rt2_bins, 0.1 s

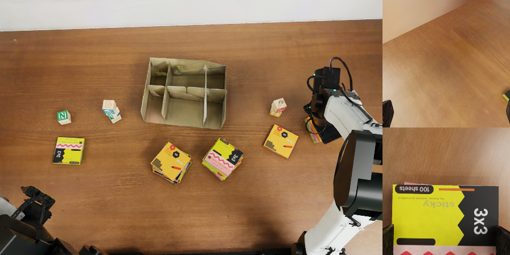R 369 -380 36, 13 -42 -90, -95 -32 2, 77. L 135 429 175, 52 70 -50, 80 -60 0, 100. Camera 32 33 899, 37 -2 -93, -3 -100 1

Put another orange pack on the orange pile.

0 128 129 139 128 125 130 83 128 128 128 128 128 128 0
